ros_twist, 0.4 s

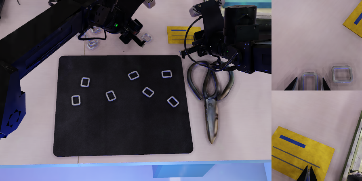R 507 -221 13, 67 28 -69, 38 -93 0, 0. L 538 -58 12, 37 -49 -79, -79 -61 1, 26. Camera 4 -7 703, 46 -7 -89, -4 -100 5

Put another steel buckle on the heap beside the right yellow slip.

right_twist: {linear: {x: 0.002, y: 0.000, z: 0.000}, angular: {x: 0.02, y: 0.01, z: 0.00}}
right_gripper: {position: 0.000}
left_twist: {linear: {x: -0.007, y: -0.005, z: 0.027}, angular: {x: 0.00, y: 0.00, z: 0.00}}
left_gripper: {position: 0.027}
